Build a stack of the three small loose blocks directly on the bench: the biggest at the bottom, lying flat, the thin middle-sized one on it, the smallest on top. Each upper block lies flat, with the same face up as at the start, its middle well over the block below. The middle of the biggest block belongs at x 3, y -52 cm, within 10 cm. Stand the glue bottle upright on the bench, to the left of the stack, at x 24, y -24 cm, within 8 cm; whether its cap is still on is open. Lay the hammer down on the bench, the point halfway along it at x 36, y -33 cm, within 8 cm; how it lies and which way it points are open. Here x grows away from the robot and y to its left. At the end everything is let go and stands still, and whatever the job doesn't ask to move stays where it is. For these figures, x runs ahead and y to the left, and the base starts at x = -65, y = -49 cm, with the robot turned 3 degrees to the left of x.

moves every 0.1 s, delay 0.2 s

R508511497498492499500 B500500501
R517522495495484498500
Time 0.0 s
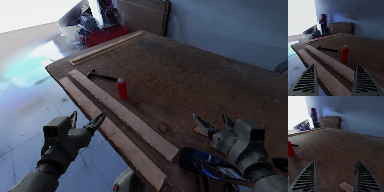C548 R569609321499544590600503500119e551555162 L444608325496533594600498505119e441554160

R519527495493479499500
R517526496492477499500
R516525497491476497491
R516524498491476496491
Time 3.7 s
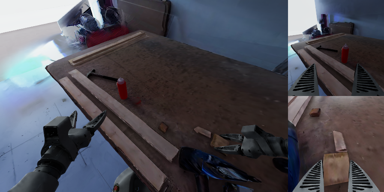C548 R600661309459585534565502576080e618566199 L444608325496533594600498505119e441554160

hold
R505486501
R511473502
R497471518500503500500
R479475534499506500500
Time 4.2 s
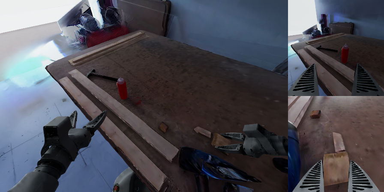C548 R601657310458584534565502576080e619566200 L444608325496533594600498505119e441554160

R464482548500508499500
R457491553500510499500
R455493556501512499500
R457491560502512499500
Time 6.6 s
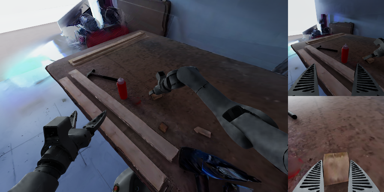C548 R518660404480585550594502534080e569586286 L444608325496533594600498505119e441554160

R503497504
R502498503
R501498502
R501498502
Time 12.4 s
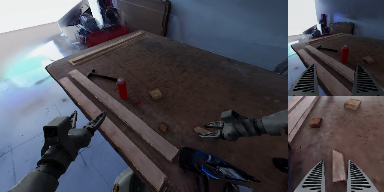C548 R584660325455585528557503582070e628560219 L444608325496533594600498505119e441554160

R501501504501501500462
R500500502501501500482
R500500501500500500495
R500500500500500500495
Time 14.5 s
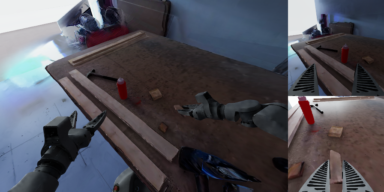C548 R554649360459574553580502559037e615581235 L444608325496533594600498505119e441554160

R449484565494513497500
R446485563492512497500
R447489556492508499500
R448493548493505500500e442473563
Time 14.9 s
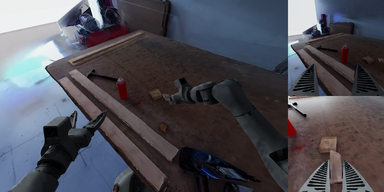C548 R538649384476580555592500540037e588594263 L444608325496533594600498505119e441554160

R466500538497503499500
R475502530
R489509517
R496512508
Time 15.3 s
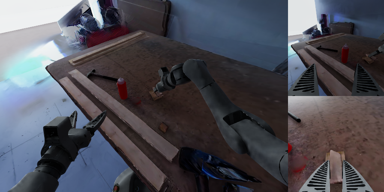C548 R521649401481585549594501533037e566588284 L444608325496533594600498505119e441554160

R500510503e510498502
R501506501e512498502
R505501504
R502499502
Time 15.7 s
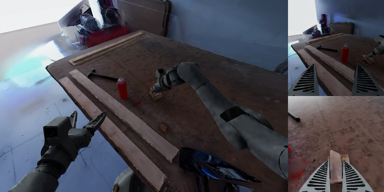C548 R518654403481585550594502534037e566586286 L444608325496533594600498505119e441554160

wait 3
R499500500
R499501500
R499502500500500501536
R499502500500500501536
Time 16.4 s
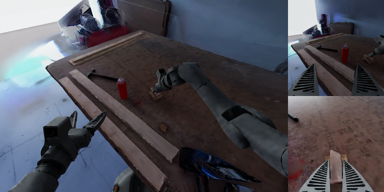C548 R519654404481584550594501533037e568586287 L444608325496533594600498505119e441554160

R500502500500500500521e506498502
R500502499e506498502
R504499502
R502500501
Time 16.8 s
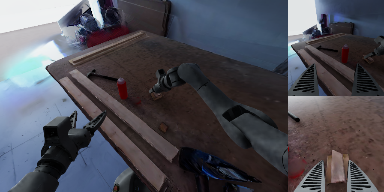C548 R518655404480584550594502534071e569586287 L444608325496533594600498505119e441554160

hold
hold
hold
R500487498
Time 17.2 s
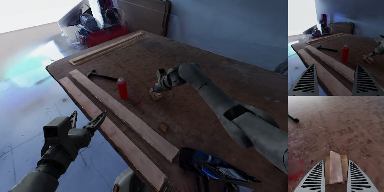C548 R519654404481584550594502533071e570586287 L444608325496533594600498505119e441554160

R500473498
R501470479500497500500
R500472460500493500500
R504491441499489499500e538513473
R507504433499487499500e552510466
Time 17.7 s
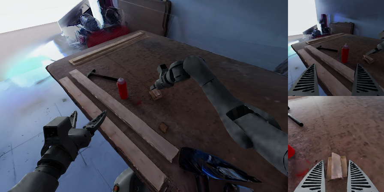C548 R520644400479584551594502535071e572586285 L444608325496533594600498505119e441554160

R515510433500487498500
R512509433500486499500
R510510431499487499500
R511510432499488499500e558482458
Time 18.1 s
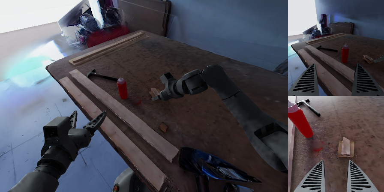C548 R521643374470584546585502552071e590589272 L444608325496533594600498505119e441554160

R508511434499490500500e556475459
R512510439500492499500
R509508448499494499500
R507508457499496499500
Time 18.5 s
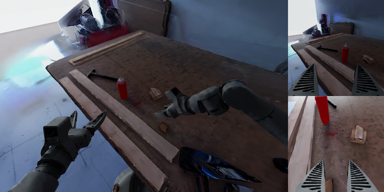C548 R523645348463584540576502565071e610584256 L444608325496533594600498505119e441554160

R503505477
R501504490e507493497
Re504495502
hold
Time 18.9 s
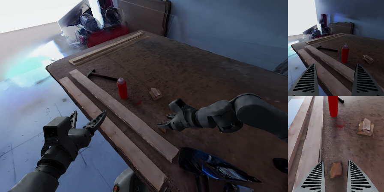C548 R525648334462584538573502568071e618578247 L444608325496533594600498505119e441554160

hold
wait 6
R500506500
R501512500
R502515501500499499500
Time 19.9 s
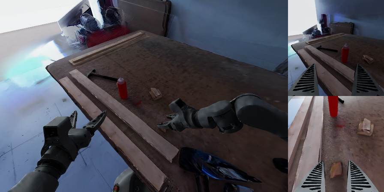C548 R525648334462584538573502569071e619577247 L444608325496533594600498505119e441554160

R502516500
R501514502
R501514502
R501514501
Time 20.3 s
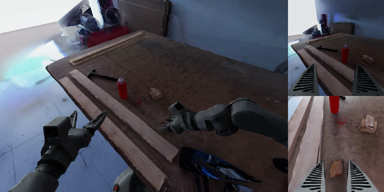C548 R525654334462585537572502569071e619578246 L444608325496533594600498505119e441554160

R501515500
R501514500
R501512500
R501507500500499500467
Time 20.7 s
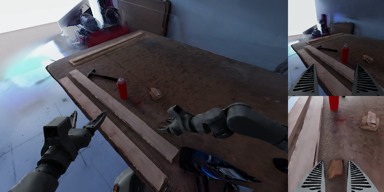C548 R526659334462585537572502569071e618579244 L444608325496533594600498505119e441554160

R501503500500499500467
R502502501500500500485
R502501501500500500494
R503501501500500499493
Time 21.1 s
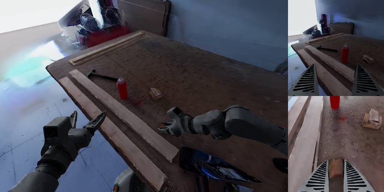C548 R525661334461584537571502570045e618579244 L444608325496533594600498505119e441554160

R503502501500500499493
R502502501
R502501500
R502501500
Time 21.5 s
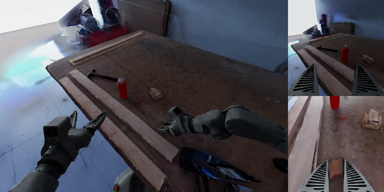C548 R525661334461584537571502570045e618579244 L444608325496533594600498505119e441554160

R502501499
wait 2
R501501500500500500504
R501487500
R500473500
R496460508500502500500
R495454518500504500500
R491462540501508501500
R489473557502510501500
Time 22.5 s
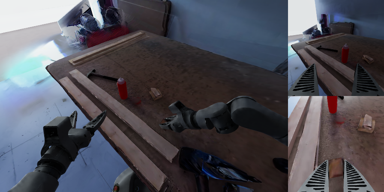C548 R526650336463585537573502568045e617579249 L444608325496533594600498505119e441554160

R487484566501512502500e466511550
R486489568501513502500e468503549
R490488573502514501500
R487489571502514502500
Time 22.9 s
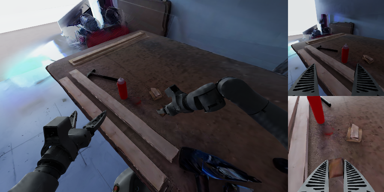C548 R524644357470586542583501556045e604585264 L444608325496533594600498505119e441554160

R485491568501513503500
R486493568501512502500e465486542
R488495560501508501500e474481538
R493493556502505501500
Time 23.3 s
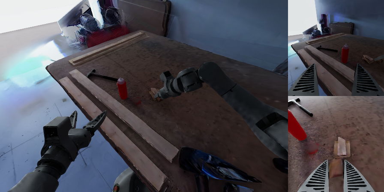C548 R521644383479586547592501539045e590584281 L444608325496533594600498505119e441554160

R494499541502502502500
R493505529
R495510515
R496510507
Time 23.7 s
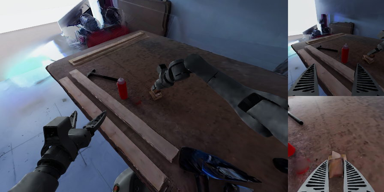C548 R520646402481585549594501534045e581579292 L444608325496533594600498505119e441554160

R497507503
R497504502
R497502501
R497500501
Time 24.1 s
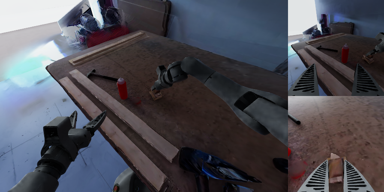C548 R519649405481585550594501534045e580578293 L444608325496533594600498505119e441554160

R497500501
R497499501
R497499501
R497499501
R498499500
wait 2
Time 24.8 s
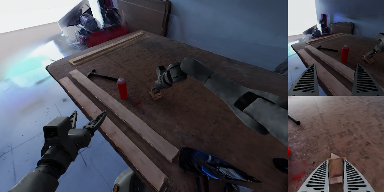C548 R519650405481585550594502534045e580578293 L444608325496533594600498505119e441554160

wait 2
R499501500
R499503500
R500504500500500500534
R501503500500500499534
R501502500500500499521
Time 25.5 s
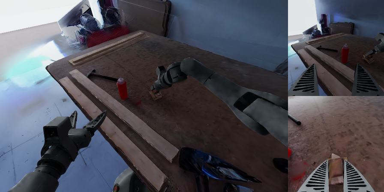C548 R518650405480584550594502534052e580578292 L444608325496533594600498505119e441554160

hold
R502489500
R502478500
R502466491502500501500
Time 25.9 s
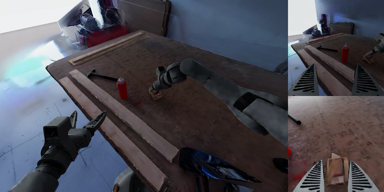C548 R518650405481584550594502534078e580579292 L444608325496533594600498505119e441554160

R506460483505500502500
R513468465511499504500
R518475453515499505500
R520487448515500505500
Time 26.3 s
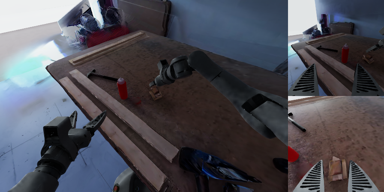C548 R519635401478580556594502534078e586580287 L444609325496533594600498505119e441554160

R520492450514500504500
R515497456509500503500
R512500463505500502500e524498453
R507501480e510500474
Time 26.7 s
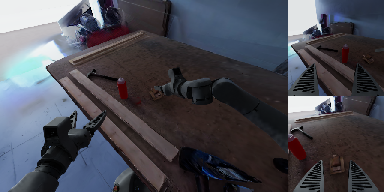C548 R526625384473564572594502534078e606585263 L444609325496533594600498505119e441554160

R501506490
hold
hold
hold
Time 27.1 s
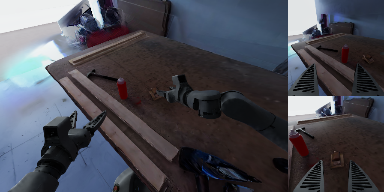C548 R528625377472561574594502534078e611584252 L444609325496533594600498505119e441554160

hold
B504502495
B508505489
B512507484
B515509481
B517510481
B517510480
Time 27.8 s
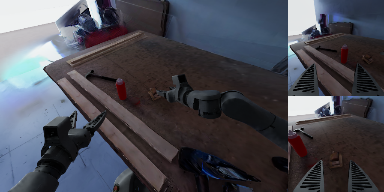C548 R529625377472561574594502534078e611584252 L444609325496533594600498505119e441554161

B517510481
B517510481
B518510481
B518511480
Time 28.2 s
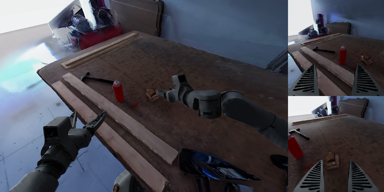C547 R526621382472561574594502534078e608580257 L442604331496533594600498504119e438550166

B518511480
B518511480
B518511480
B517511481
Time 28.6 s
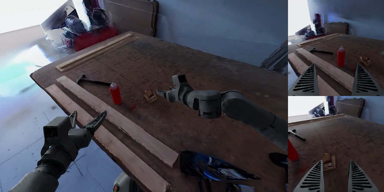C548 R528626377473561574594502533078e609585252 L443609326497533594600498504119e439554161

B517510481
B517510481
B518510480
B518511480
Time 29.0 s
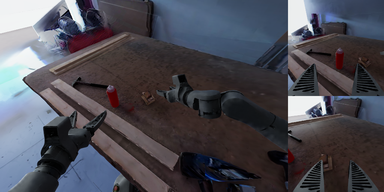C548 R528625377472561574594502534078e610584252 L444608325496533594600498505119e440554160

B518511480
B518511480
B517511481
B517511481
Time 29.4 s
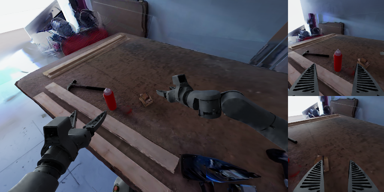C546 R525620382473561574595502533078e606579256 L440603331497533594600498503119e435548166

B517511481
B517511480
B518511480
B518511480
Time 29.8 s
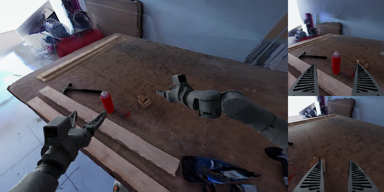C547 R529624380473561574594502533078e610583254 L444607329497533594600498504119e439552164

B518511481
B517511481
B517511481
B517511481
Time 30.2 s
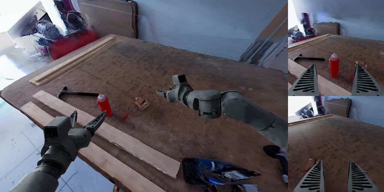C547 R528623382472561574594502534078e609582257 L443606330496533594600498505119e440551165

B517510480
B517511480
B517511480
B517511480
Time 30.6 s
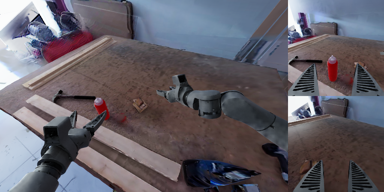C547 R530626379472561574594502534078e612585255 L445609327496533594600498505119e442554163

B517511481
B517511481
B517511481
B517511480
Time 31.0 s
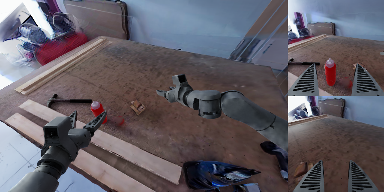C548 R525624377472561574594502533078e607583252 L440607326497533594600498504119e436552161

B517511480
B517511480
B517511480
B517511481
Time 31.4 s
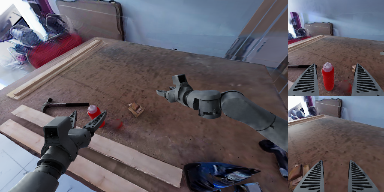C548 R525628379472561574594502534078e607587254 L440611328496533594600498505119e437556163

B517511481
B513509486
B509507492
B506505496
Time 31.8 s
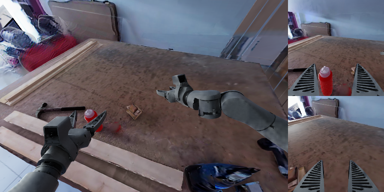C548 R528626378472561574594502533078e609585252 L443609326497533594600498504119e439554161

hold
hold
hold
hold
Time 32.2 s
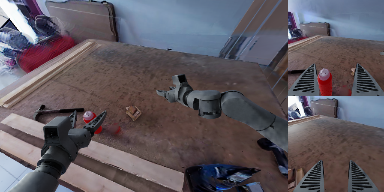C548 R529626377472561574594502533078e610586252 L444610325497533594600498504119e440555161

hold
L486502506
L473503512
L458504519500498501500
L449505524500497500500
L443505529499494499460
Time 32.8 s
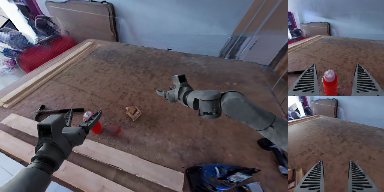C548 R529626377472561574594502533078e610586252 L435611328496534594600499505119e438560163

L440505531499491499460e481544536
L439504532498487499460e483546543
L438504532497484500480
L441502532496479499490
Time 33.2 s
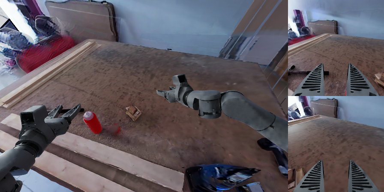C548 R529626377472561574594502533078e610586252 L411614338486537592599499516070e434576176

L442502531496476498500
L451500529496476496500
L453500526496476496500
L458499525497475496500
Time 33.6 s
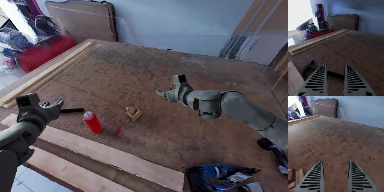C548 R529626377472561574594502533078e610586252 L385618349459544580589501546054e433595201

L461499524497475496500
L465502524498475494500e519503587
L466506523498475494500
L471513522499476494500
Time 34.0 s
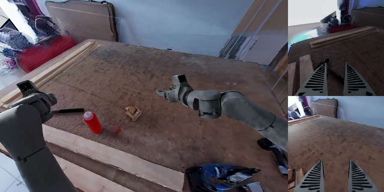C548 R529626377472561574594502533078e610586252 L365621356435552556566502575054e441604237

L474518519499476494500
L481527516499475493500
L487532515499475493500
L496537512500476493500
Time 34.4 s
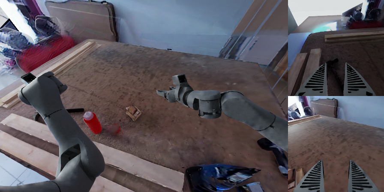C548 R529626377472561574594502533078e610586252 L351629361424559528535501594054e447600264

L500539509500476494500e508469548
L502537507501478495500e502470543
L507532514502482495500
L503514509501490498500
